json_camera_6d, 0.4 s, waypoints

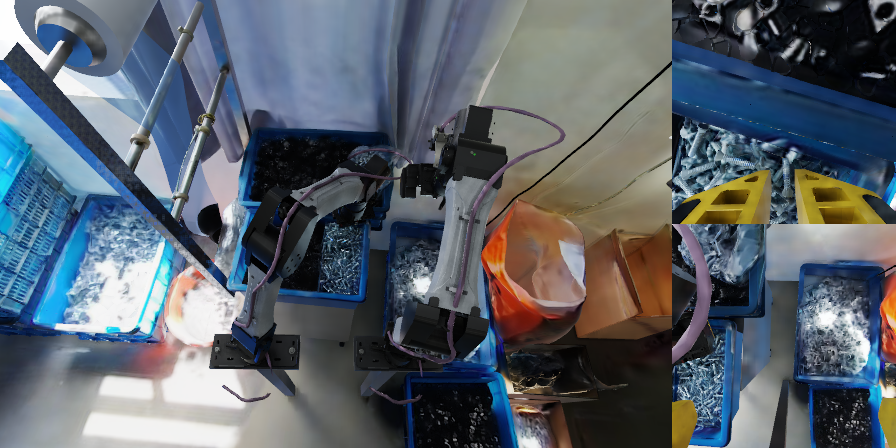R 204 -74 768, -1 6 100, 100 4 1, 94. L 36 -7 1001, -6 34 94, 97 -21 14, 12. Camera 926, 1 -50 -87
{"right": {"position": [0.204, -0.074, 0.768], "rotation": [0.042, -0.998, 0.057, 0.999, 0.042, 0.011], "gripper": 0.094}, "left": {"position": [0.036, -0.007, 1.001], "rotation": [-0.249, -0.915, 0.317, 0.966, -0.212, 0.145], "gripper": 0.012}}

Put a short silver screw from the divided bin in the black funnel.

{"right": {"position": [0.204, -0.074, 0.768], "rotation": [0.041, -0.998, 0.056, 0.999, 0.042, 0.012], "gripper": 0.094}, "left": {"position": [0.036, -0.001, 1.013], "rotation": [-0.258, -0.915, 0.311, 0.964, -0.222, 0.147], "gripper": 0.012}}
